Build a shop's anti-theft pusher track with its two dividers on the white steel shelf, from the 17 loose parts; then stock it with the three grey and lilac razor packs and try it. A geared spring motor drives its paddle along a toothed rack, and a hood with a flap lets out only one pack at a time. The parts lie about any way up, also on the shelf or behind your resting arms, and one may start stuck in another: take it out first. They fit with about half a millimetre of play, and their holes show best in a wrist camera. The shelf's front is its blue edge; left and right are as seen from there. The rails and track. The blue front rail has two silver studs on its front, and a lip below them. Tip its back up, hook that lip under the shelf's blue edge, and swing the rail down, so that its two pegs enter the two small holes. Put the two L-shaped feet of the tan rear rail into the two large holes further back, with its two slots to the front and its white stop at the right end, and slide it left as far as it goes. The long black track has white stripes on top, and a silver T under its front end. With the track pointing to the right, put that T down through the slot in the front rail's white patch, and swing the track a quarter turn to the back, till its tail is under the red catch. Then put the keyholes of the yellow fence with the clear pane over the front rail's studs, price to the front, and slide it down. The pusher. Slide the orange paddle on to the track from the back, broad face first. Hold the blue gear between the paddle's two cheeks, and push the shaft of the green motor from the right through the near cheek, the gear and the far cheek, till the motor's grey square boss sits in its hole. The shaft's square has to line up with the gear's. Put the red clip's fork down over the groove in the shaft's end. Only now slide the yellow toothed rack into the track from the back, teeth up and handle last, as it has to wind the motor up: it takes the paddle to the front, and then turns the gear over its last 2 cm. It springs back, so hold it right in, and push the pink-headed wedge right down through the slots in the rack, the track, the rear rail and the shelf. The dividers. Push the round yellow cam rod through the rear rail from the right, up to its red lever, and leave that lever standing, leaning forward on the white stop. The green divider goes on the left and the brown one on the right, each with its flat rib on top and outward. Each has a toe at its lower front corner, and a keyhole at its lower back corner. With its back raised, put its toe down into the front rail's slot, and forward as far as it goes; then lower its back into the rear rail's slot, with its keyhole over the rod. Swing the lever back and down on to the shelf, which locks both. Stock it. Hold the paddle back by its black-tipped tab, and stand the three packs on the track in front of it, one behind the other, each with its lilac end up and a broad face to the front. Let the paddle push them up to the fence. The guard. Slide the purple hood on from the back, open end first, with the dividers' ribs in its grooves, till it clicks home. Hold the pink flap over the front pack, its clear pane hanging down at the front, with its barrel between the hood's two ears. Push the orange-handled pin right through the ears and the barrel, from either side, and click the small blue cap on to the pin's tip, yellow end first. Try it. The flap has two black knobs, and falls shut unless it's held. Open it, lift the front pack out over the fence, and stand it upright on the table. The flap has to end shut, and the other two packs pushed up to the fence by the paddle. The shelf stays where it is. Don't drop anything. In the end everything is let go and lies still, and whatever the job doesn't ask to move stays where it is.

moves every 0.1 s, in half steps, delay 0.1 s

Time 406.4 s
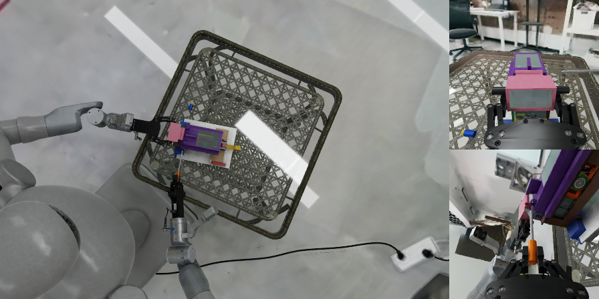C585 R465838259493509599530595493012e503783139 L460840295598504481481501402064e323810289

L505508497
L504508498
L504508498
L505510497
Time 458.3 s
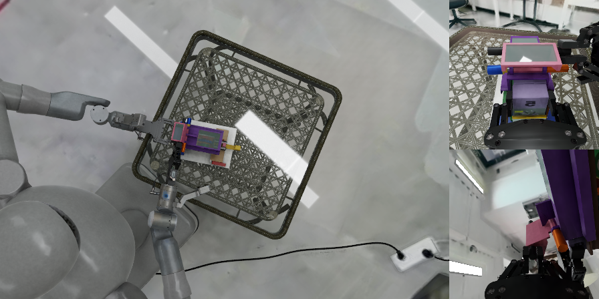C585 R468829286520500598468594507010e472821143 L463843294595525479479499402050e336780314

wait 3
L500494500
L500488500
L502488501
L502486501
L502482501
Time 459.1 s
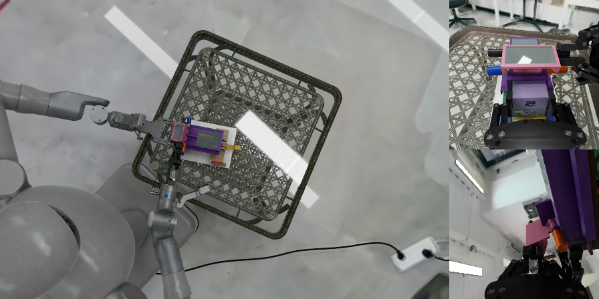C585 R468829286520500598468594507010e472821143 L462842294595525479479499402050e336779314

L502482501
L503482503
L502482501
L502484501
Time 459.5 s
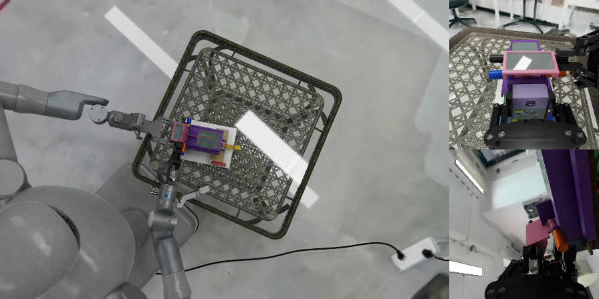C585 R468829286520500598468594507010e472821143 L462840294595525479479499402050e335778314

L502484501
L503482500
L503482500
L503482503
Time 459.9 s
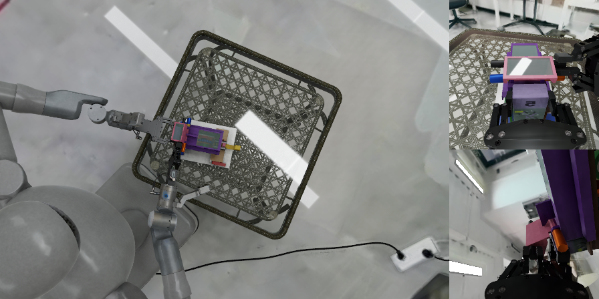C585 R468829286520500598468594507010e472821143 L462838294595525479479499402050e334777314

L503480503
L503482500
L503488500
L503492500
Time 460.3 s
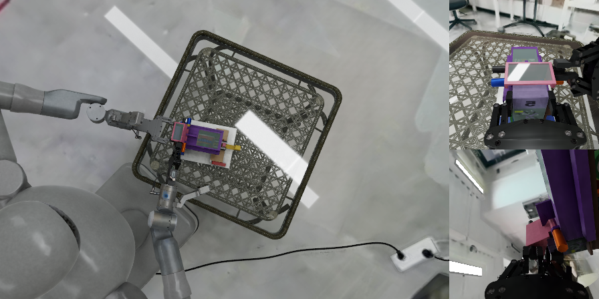C585 R468829286520500598468594507010e472821143 L462836294595525479479499402050e333777314

L503494500
L503494500
L503494500
L503494500
L503494500
L503494500
L502496501
hold
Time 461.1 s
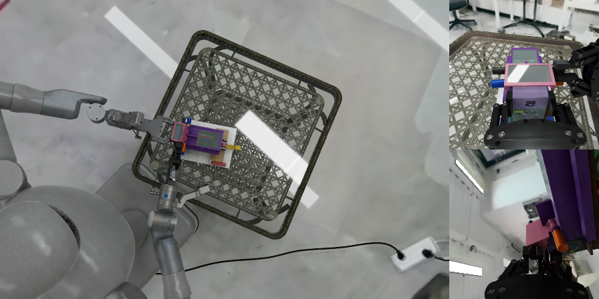C585 R468829286520500598468594507010e472821143 L462835294595525479479499402050e333777314

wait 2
L496498502
L489498504
L487500502
L486502501
L483504501
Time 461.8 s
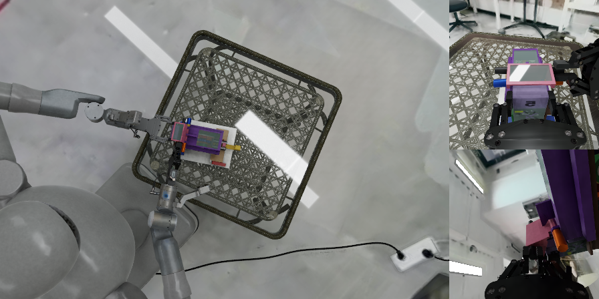C585 R468829286520500598468594507010e472821143 L461834295595524480479500402050e331776313

L485506502
L484508500
L484506500
L484508500
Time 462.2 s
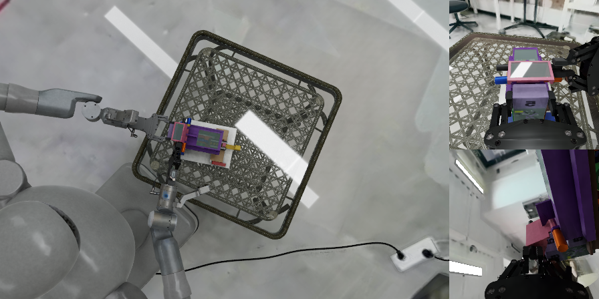C585 R468829286520500598468594507010e472821143 L459834295595524480479500402050e329775313

L483508501
L482508500
L482508500
L489508498
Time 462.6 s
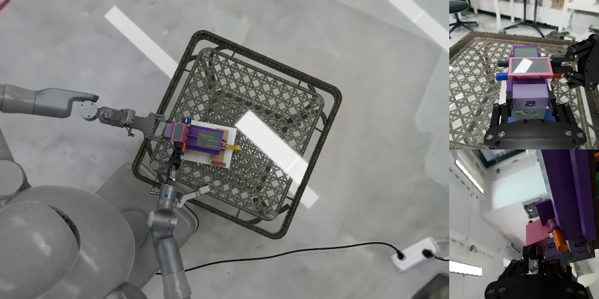C585 R468829286520500598468594507010e472821143 L456833296595524480479500402050e327774312

L493510496
L495510496
L495510496
L495508496
L495508496
L495510496
L496510499
L496510499
L496510499
L496510499
L496510499
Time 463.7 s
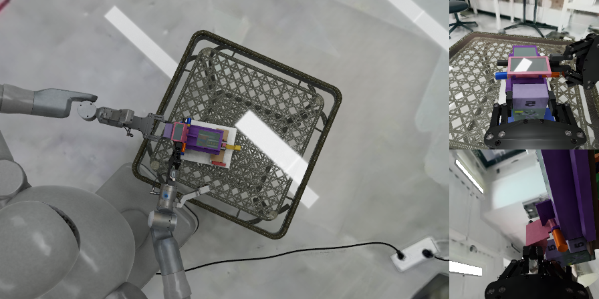C585 R468829286520500598468594507010e472821143 L455834296595524480479500402049e327774312

L497506497
L498504499
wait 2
L497500521
L494498543
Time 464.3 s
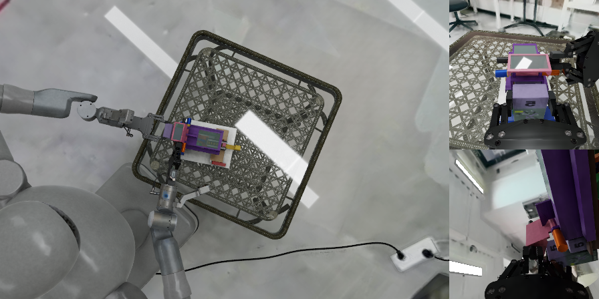C585 R468829286520500598468594507010e472821143 L455835296595525479479499402049e327774312

L502494565
Re478510494 L508494573
Re474510493 L516498575
L519504575
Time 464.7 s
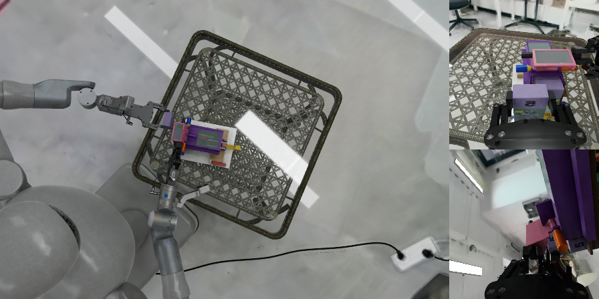C585 R468829286520500598467594507010e470822143 L455835310594525479479499402049e329774313

L521506574
R497500500496500489500 L521524564503498500490
R494502500496500480500e494504500 L523540552
R493502502496500478500e496502502 L520552541500498503490e540538503
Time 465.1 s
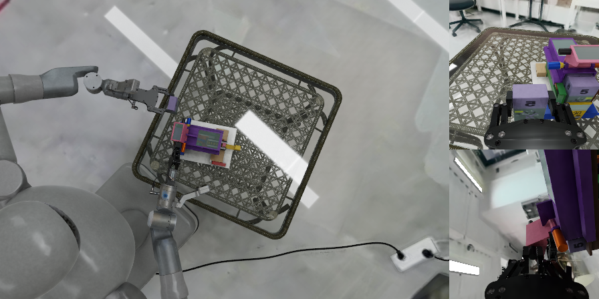C585 R467829286520500598472596506010e469822143 L459839322595525480479500402049e335777314

R493506502496502478500 L513562525e534544498
R490506502494500473500 L506570511
R493504502496500480500 L503556500
R496504502497500479500 L501530498
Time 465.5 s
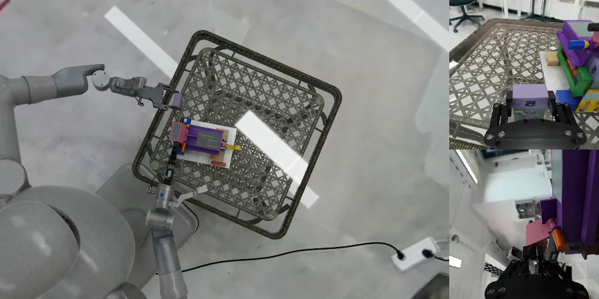C585 R465830286520500598490599502010e469822144 L461851326595526481480500402049e342784315

R493506502495500472500 L500516500
R493508502494500468500 L500510500
R493508502492500467500 L500508500
R494510500494500468500
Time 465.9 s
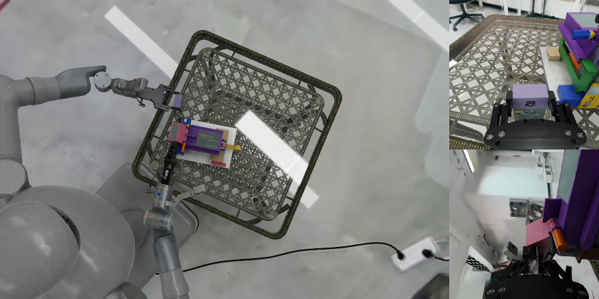C585 R464831287520500598508600499010e471822145 L461854326595526481480500402049e343786314

R494510500494500468500
R496510502494500468500
R496510502494500468500
R497510500494500468500e502500504
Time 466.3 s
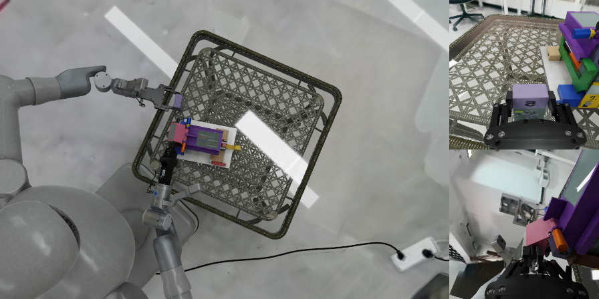C585 R462833287520500598531595494010e473821147 L461854326595526481480500402049e343786314

R497512500494500468500e500502503
R499512502494500468500
R497512503494500468500
R499512502494500468500
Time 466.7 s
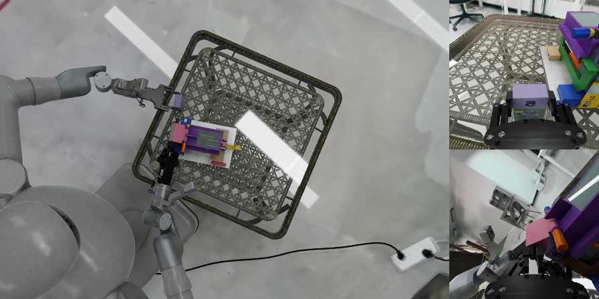C585 R462836287520500598555583489010e475821148 L461854326595526481480500402049e343786314

R500512500494500468500
R500512500494500468500
R500512500494500468500
R502512501494500468500
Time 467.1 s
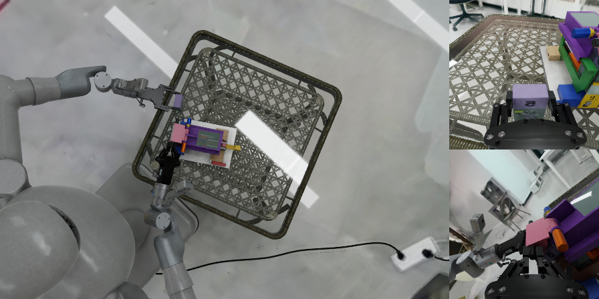C585 R461838287520499598573567485010e476821150 L461854326595526481480500402049e343786314

R503512500494500468500
R503508500497500482514
R503502500498500496508e495502496
R500498500500500500505
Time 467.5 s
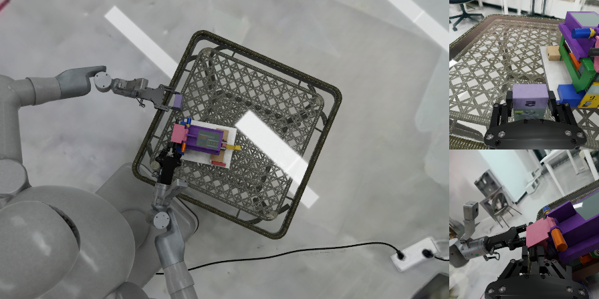C585 R462840287520500598581556483016e477821150 L461854326595526481480500402049e343786314

hold
R497496500
hold
hold
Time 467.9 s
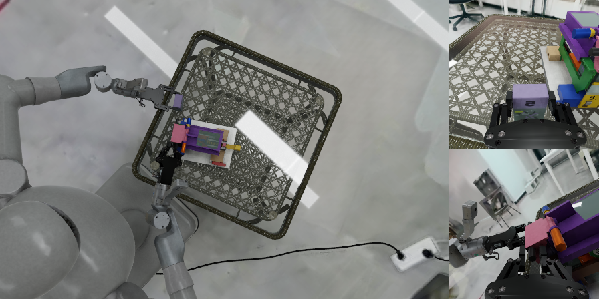C585 R461840287520500598581556483019e476821149 L461854326595526481480500402049e343786314

hold
R499498489
R496498478
R494502471
R495504472
R497506476
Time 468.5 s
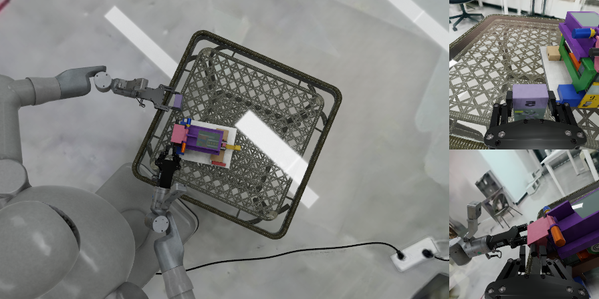C585 R461839283520499598581557484019e476820147 L461854326595526481480500402049e343786314

R496504480
R496504483
R496504483
R497504482
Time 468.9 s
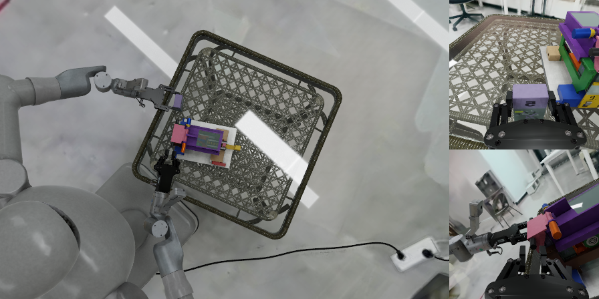C585 R460839279520499598581557484019e476818144 L461854326595526481480500402049e343786314

R496504483
R498504490
R501504496
R501502498
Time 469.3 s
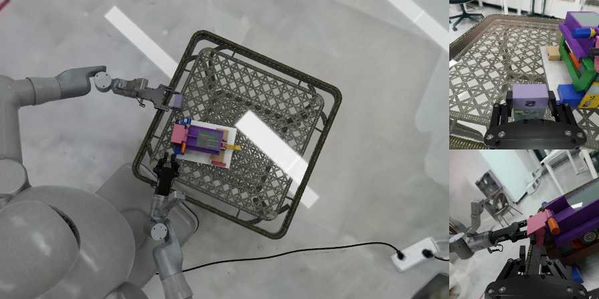C585 R459840278520499598581557484019e476818142 L461854326595526481480500402049e344786314

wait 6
L500504500500500497490
L500510500
L500512497
L501508498
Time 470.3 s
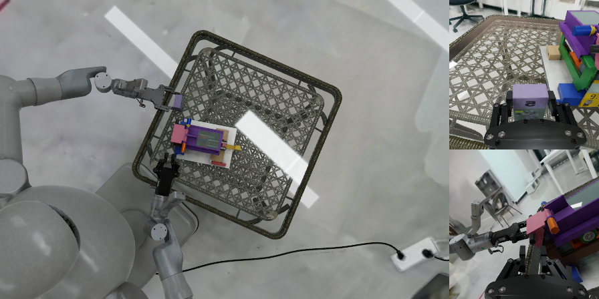C585 R459840277520499598581556484019e477818142 L461855326595525481480500402049e344787314

L500508500500500497490
L499508502
L500508500
hold
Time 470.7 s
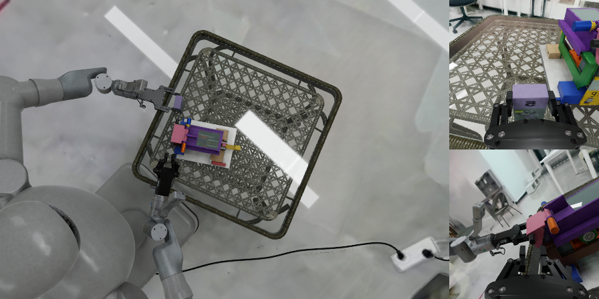C585 R459840277520499598581556484019e477818142 L461857326595524480480500402049e345788314

hold
hold
hold
L499502502500500500516
L499502502500500500516
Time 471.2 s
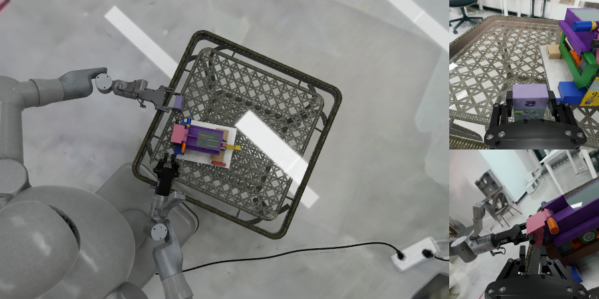C585 R459840277520499598581556484019e477818142 L461857326595523480480500402050e345789314

L500502500499500502514
hold
hold
L503496500
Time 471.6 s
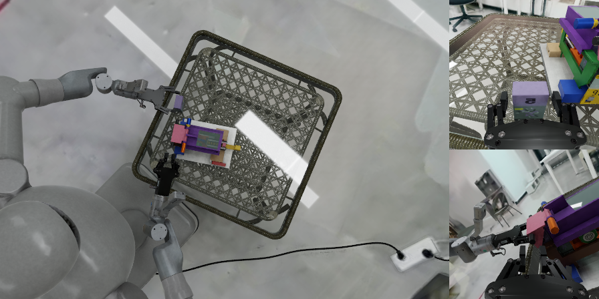C585 R459840277520499598581556484019e477818142 L461858326595524480480499402064e345789314

L502496501
L502496501
L502496501
L492492503
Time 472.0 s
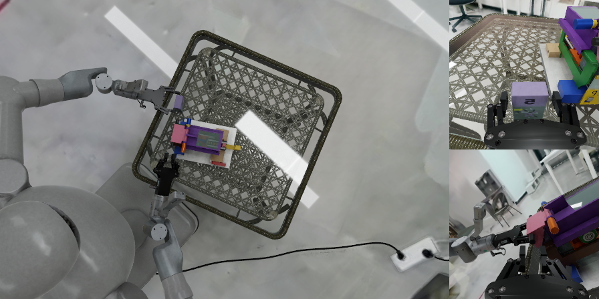C585 R459840277520499598581556484019e477818142 L461858326595524480480499402064e345788314

L485486505
L467476511
L455470512
L447468515
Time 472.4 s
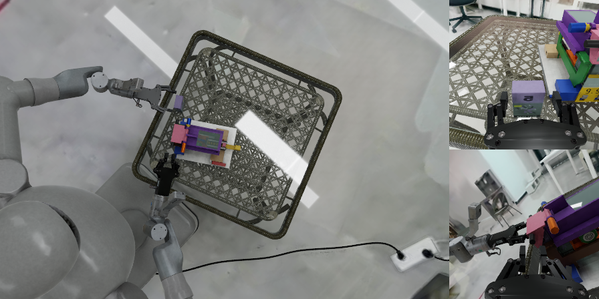C585 R459840277520499598581556484019e477818142 L457854327595524480480499402064e341786314

L446466514
L465478509
L488492505
hold
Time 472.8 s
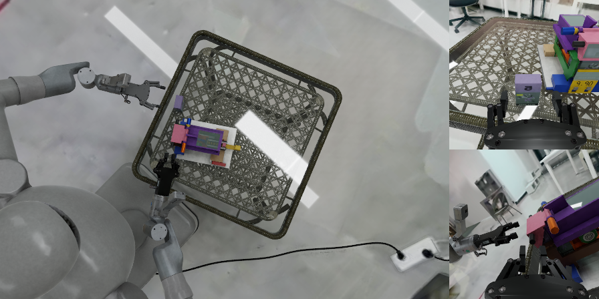C585 R459840277520499598581556484019e477818142 L449850329595524480480499402064e334782313

hold
hold
hold
hold
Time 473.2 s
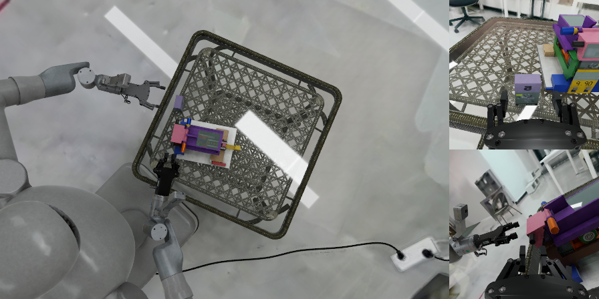C585 R459840277520499598581556484019e477818142 L449850329595524480480499402064e334782313

hold
hold
hold
hold
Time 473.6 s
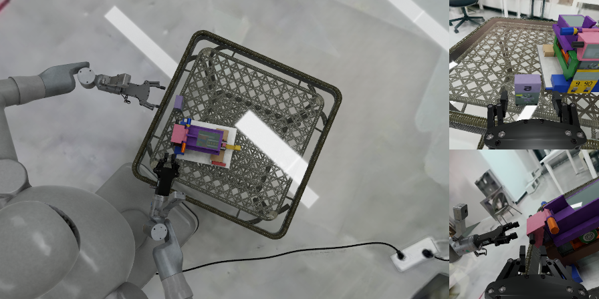C585 R459840277520499598581556484019e477818142 L449850329595524480480499402064e334782313

hold
hold
hold
hold
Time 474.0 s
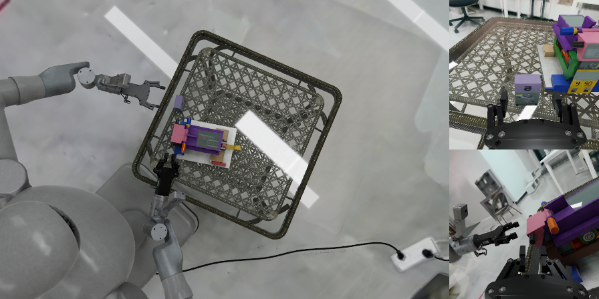C585 R459840277520499598581556484019e477818142 L449850329595524480480499402064e334782313

done
